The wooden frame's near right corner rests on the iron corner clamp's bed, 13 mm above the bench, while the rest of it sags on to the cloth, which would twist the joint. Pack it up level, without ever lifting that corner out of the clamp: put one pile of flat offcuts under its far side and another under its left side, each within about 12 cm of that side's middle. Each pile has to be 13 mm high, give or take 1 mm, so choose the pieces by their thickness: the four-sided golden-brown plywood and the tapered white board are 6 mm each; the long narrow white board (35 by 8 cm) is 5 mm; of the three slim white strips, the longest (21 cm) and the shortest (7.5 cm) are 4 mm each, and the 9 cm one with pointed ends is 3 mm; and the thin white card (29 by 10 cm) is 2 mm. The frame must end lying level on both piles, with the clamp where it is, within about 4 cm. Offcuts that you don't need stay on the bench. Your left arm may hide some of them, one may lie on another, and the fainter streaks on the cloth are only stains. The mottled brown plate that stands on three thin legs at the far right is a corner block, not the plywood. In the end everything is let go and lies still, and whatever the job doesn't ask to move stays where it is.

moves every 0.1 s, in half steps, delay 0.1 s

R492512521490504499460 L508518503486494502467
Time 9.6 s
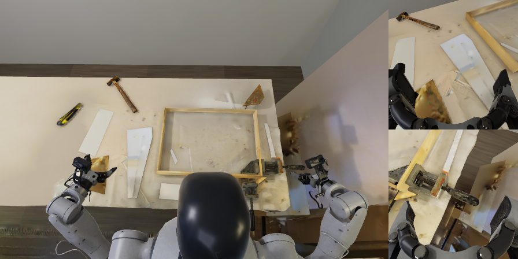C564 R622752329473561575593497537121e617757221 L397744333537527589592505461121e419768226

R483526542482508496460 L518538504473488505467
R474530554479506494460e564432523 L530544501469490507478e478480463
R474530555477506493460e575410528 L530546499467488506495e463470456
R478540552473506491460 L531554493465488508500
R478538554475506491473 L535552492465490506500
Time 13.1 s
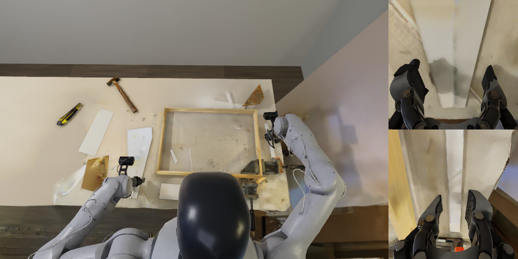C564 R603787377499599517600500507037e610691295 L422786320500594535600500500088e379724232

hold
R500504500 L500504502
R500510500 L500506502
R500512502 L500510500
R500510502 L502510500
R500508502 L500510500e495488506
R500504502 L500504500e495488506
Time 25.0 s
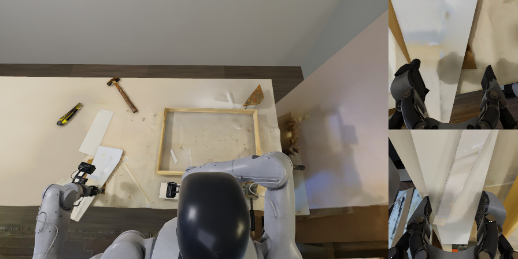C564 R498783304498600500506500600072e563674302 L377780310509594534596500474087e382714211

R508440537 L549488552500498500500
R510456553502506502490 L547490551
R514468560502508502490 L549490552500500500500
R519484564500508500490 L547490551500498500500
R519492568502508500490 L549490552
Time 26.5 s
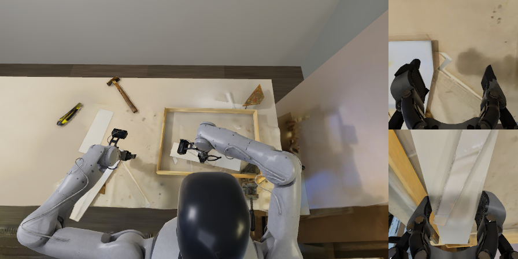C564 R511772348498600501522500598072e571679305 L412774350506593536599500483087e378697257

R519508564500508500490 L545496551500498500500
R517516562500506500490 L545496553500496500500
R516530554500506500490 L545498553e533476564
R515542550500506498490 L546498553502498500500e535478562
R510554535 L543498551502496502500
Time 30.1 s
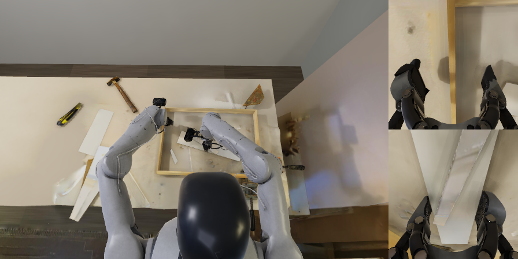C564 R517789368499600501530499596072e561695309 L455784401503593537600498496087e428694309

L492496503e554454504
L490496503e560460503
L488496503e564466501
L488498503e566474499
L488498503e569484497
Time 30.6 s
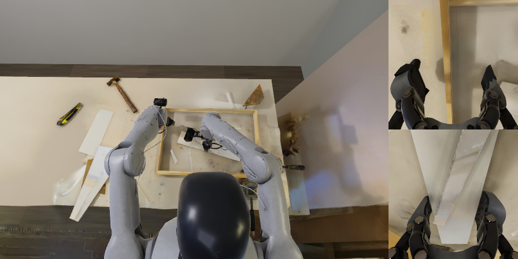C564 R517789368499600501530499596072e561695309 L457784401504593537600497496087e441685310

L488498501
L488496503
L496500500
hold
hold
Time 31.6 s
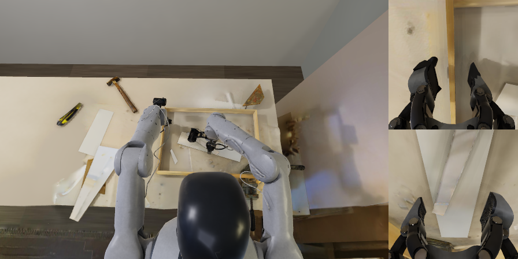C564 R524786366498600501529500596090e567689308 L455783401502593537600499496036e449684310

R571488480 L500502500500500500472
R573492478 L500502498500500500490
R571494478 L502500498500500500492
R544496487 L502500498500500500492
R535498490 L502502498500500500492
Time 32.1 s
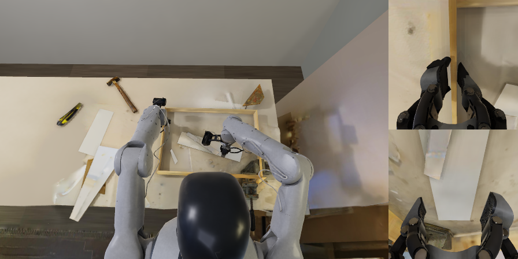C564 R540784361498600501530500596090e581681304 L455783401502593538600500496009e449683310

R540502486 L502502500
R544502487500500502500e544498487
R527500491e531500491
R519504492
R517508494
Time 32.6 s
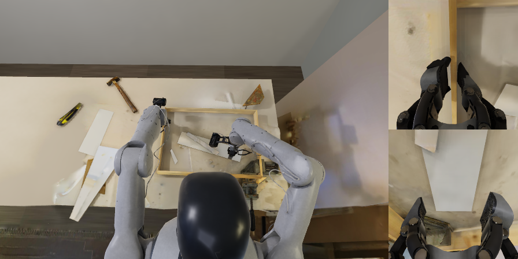C564 R549784358497600501530500595090e589680302 L455783401502593538600500496009e449683310

R519512494
R515510494
R513508493
R511506495
R510506497
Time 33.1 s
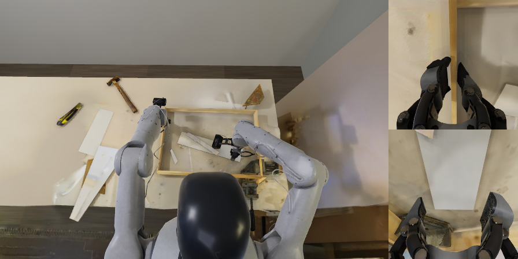C564 R552786357497600501530500596090e591680301 L455783401502593538600500496009e449683310

R510506497
R510506497
R506504497
R504502498
hold
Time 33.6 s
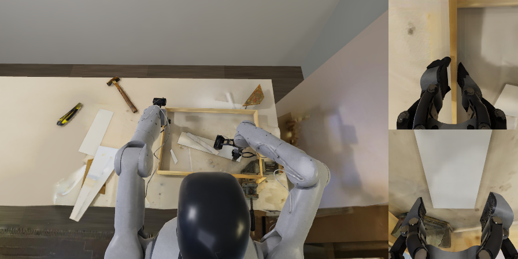C564 R554787357497600501530500595090e592680301 L455783401502593538600500496009e449684310

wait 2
R502504498
R500508496
R501510494
R501512494
R500512496
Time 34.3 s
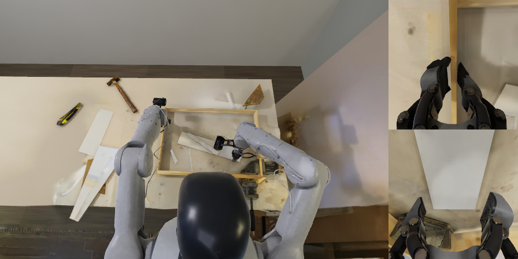C564 R554788356497600501529500596090e593681301 L455783401502593538600500496009e449684310

R500510498
R500506498
hold
hold
hold
R500502500500500500460 L500490498
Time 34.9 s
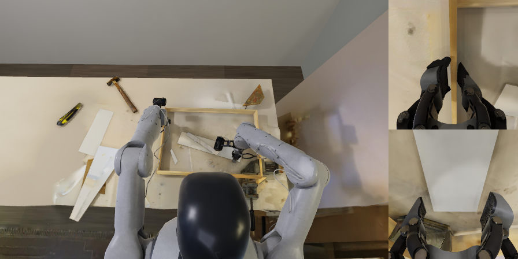C564 R554789356497600501529500596090e593681301 L455783401502593538600500496009e449683309

R500502500500500500460 L500482498500500504492
R500502500500500500460 L500474500502500504492
R500502500500500500460 L501468506504502504492
R500496502500504500460 L499468506504500504492
R498492504500506500460 L497468506504500504492
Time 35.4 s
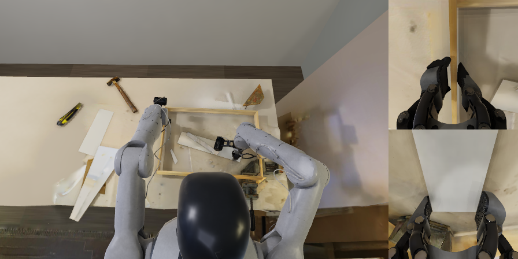C564 R554789356497600501530500595071e593682301 L456780400500593538600502495009e450681309

R497492510500510500490 L497478506
R494494517500514500490 L495486506
R490496521500518500490 L496492504
R488498521500520500490 L496492504
R489498523500520500490 L495490506
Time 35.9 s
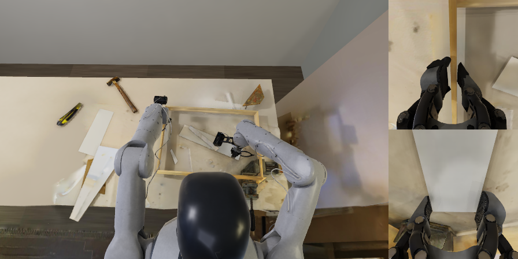C564 R553789359497600501542500591071e591683302 L456778400499592538600504495009e450679308

R489498523500520500490 L495490506
R489498523500522500490 L495490506
R487498523500522500490 L495490506
R487498523500520500490 L495490506
R487498523500520500490 L495492506
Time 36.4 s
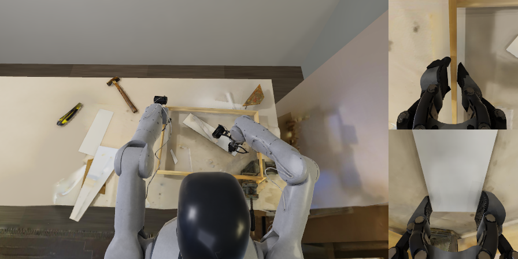C564 R552789365498600502559500581071e587686305 L456777400499592538600504495009e450679308

R489500523500522500490 L495494506
R489500523500522500490 L498496504
R488498521500520500490 L498496504
R487498523500520500490 L496496504
R487498523500522502490 L496496504
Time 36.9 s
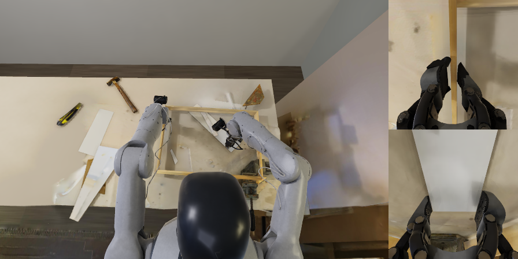C564 R550789371499600502574500567071e582689307 L456777400499592538600504495009e450679308

R487498523500522502490 L498496504
R488498521500520500490 L498496504
R486498521500520500490 L496496504
R488502519500518500490 L496504504
R490506517500516500490 L496512504502498498492
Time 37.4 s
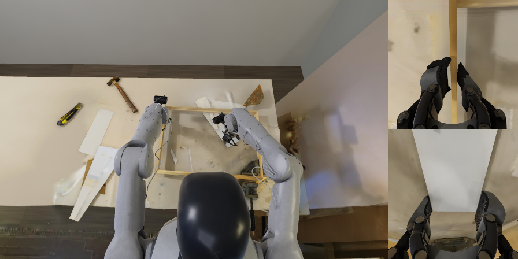C564 R548789376499600502586499551071e578694309 L456777400499592538600504495009e450679308

R491504507500508502490 L496516504502498496492
R494500501 L496514502
R496498500 L496512502500500496492
R496498500 L496506502
R496498500 L496506502
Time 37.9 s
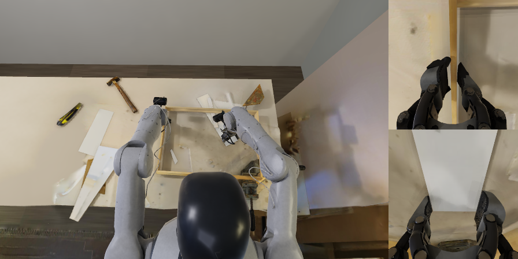C564 R547789378499600503588499547070e576696309 L455780401501592539600501495009e449680309

L498508502502498496492
L498510502
L496510502500498496492
L498506502
hold
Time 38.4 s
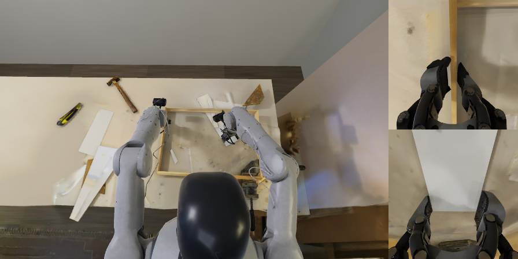C564 R547789378499600503588500547070e576696309 L455782401503592540600499495009e448681309

hold
hold
R491488491500496500521 L489486495500500500540
R482474484502492502521 L481472488500500500540
R469468474504484504517 L462468480498500502540
R461468466506478505500 L449472470496498504540
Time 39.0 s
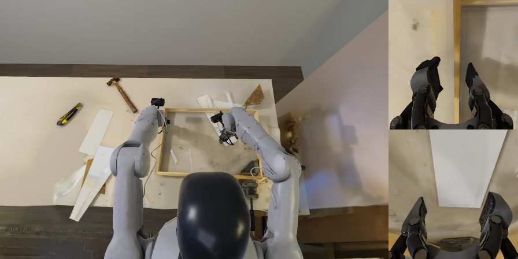C564 R543786376497600503586501551088e577692308 L453780399504592539600498495043e446678308

R456474457506474505500 L440478463496498504540
R455476455505474507500 L442482461496500504540
R455480455503476506500 L438486463496498504540
R455482455504476504500 L440488463496498504528
R454484457506474505500 L440492461494498503513
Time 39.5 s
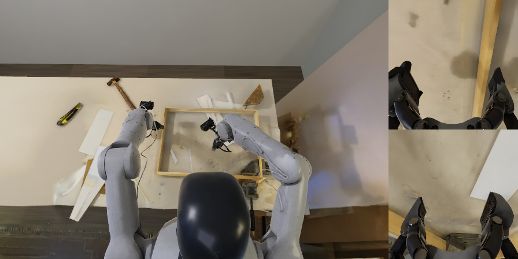C564 R531780365490599505573504569090e581683305 L439776389501594535600500497113e441669304

R453484455505474507500 L440492461494498503500
R453486455505474507500 L438494461496498504500
R453490455505474507500 L438494461496498504500
R453492455505474507500 L440496461494498503500
R453492455505474507500 L440496461494500503500
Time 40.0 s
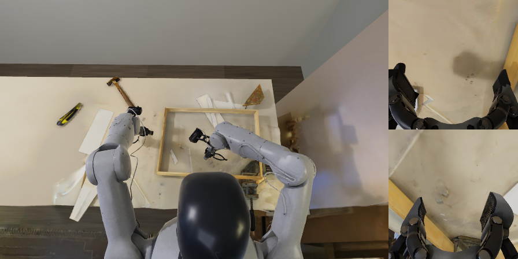C564 R518777353482598506554504584090e581678303 L424775380498595530600502498120e435664300

R451494454505474507500 L440498461494500503500
R451496452504474504500e498500500 L438498461496498504500
R451498452504474504500e496504502 L440498459496498504500
R447502450503474506500 L440498459494498503500
R449506450505474507500 L440500461494498503500
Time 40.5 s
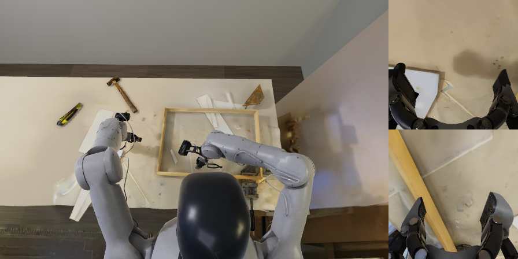C564 R504775341475597505532503595090e580676302 L409775370496597526600505498120e430662296

R449508450505472507500 L438500461496498504500
R451516452503474506500 L440500459496498502500
R451522454503474506500 L440500459494498501500
R462538460504478504500 L440502461494498503500
R469552466502484502500 L440502461496498504500
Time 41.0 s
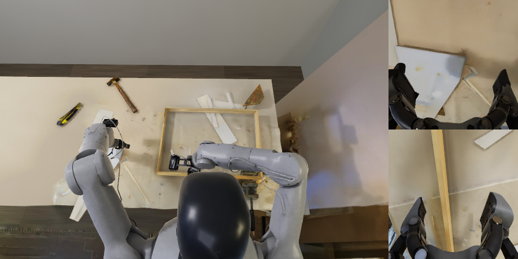C564 R491778330467594503509500600090e576677304 L395775360494598521600506499120e424661293

R488538481500492500500 L440502459496498504500
R499516494 L438502459494498503500
R502504502 L440502461494498503500
R502504502 L440502461496498504500
R502504502 L440504459494498503500
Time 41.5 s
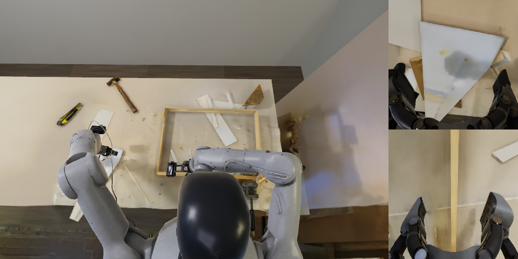C564 R488783326466594501504500600090e573680305 L380776350491598516600509500120e419661291

R504504502 L440504459494498503500
R502502502 L440506459496498504500
L438506459496498504500
L438506459494498503500
L440508461494498503500
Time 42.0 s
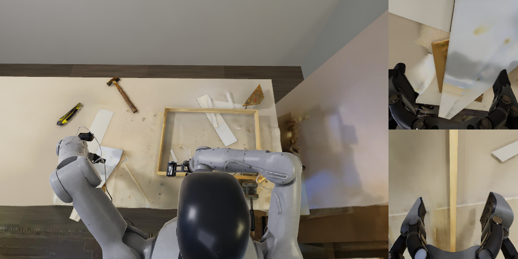C564 R488783327466594501504500600090e573680305 L365778340489599511599511501120e413663289

L440508459494498503500
L440508457494498503500
L440510459494498503500
L440510459494498503500
L440510459494498503500
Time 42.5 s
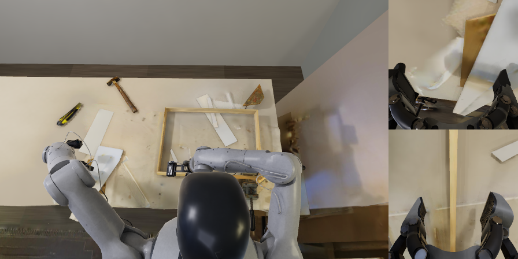C564 R488783327466594501504500600090e573680305 L350780330486599506599514502120e407668288

L440512459494500503500
L446514462
L453514467496498502500
L463510472
L470512479496498502500
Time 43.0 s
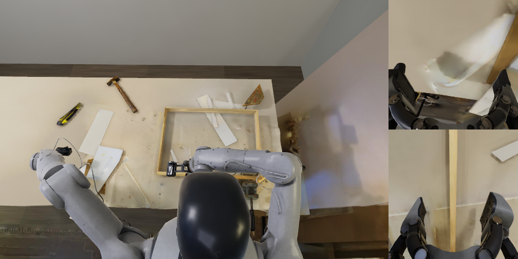C564 R488783327467594501504500600090e573680305 L338784322485599502599515502120e401673287

L478514483
L483514488
L487510491
L491508493498502502500
L492506495
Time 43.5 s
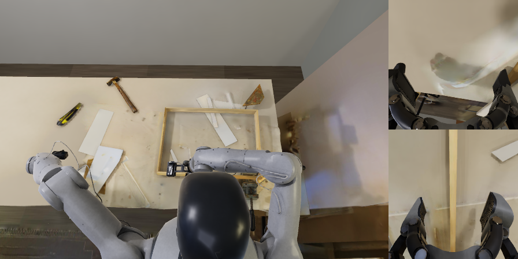C564 R488783327467594501504500600090e573680305 L333787318484599500599516502120e398677286

L496506498
L498508500
L500508500
L500506500
L500504500
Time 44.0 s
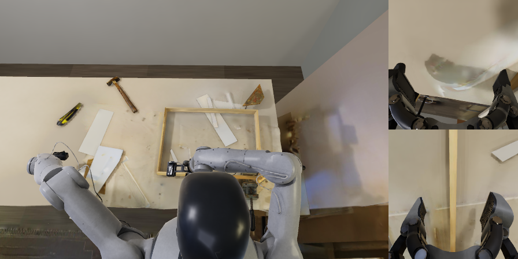C564 R488783327467594501504500600090e573680305 L332789318484599500599516502120e398679287

L500504500
hold
hold
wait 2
R500500500500500500460 L500498500
R500500500500500500460 L500494500
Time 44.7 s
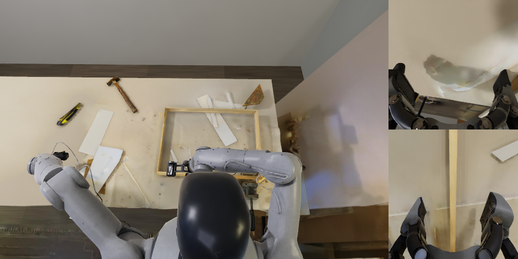C564 R488783327467594501504500600083e573680305 L332789318483599500599517502121e398679287

R500500500500500500460 L506494501
R500500500500500500460 L512496499
R500500500500500500460 L514498500
R500500500500500500469 L514498502
R500500500500500500487 L516498500
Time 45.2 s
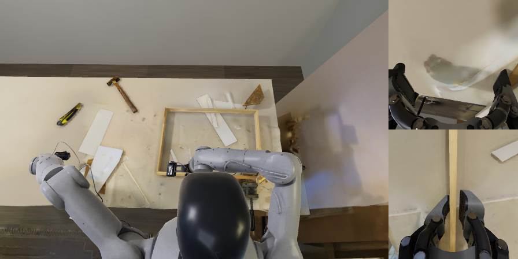C564 R488784327467594501504500600012e573680305 L335789318484599500599516502121e399677287

R500500500500500500492 L520498500
R502492500500500504492 L525498495500496500500
R502484500497500508492 L529496489500490500500
R502478502495500508492 L534498486500486500500
R500476502495500508492 L534498484500486500500
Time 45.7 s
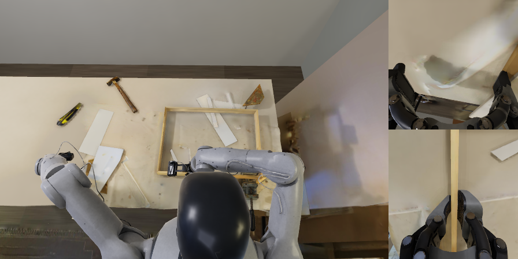C564 R489782327464593500504501600009e575680305 L341789317483599499598517507121e402673288

R498482502 L536498484498486500500
R498490502 L536498484498484498500
R498496500 L538498484500484498500
R498496500 L536496486500484500500
R498496500 L538498488500486500500
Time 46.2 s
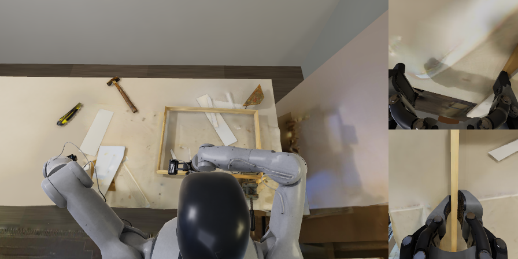C564 R489780327462592499504503600009e577680305 L349789313483599497596517521121e405668287

R498496500 L537498490500486500500
R498496500 L539498492500484498500
R498496500 L541498492500484498500
L539498494500486500500
L541498496500486498500
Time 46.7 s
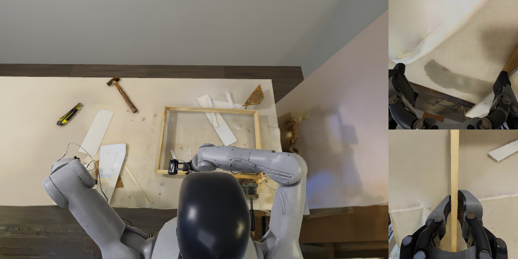C564 R489780327462592499504503600009e577680305 L358789310484598494592517535121e409664287

L540498498500486498500
L540498498500486500500
L540498498500484500500
L540498500500484498500
L540498502500486498500
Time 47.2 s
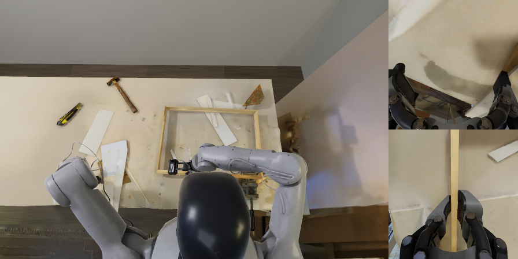C564 R488780327462592499504503600009e577680305 L368789309485598492586517549121e413661287

L538498502500486498500
L526498503500492498500
L522498502500494500500
L522498502500492500500
L524498505500492498500
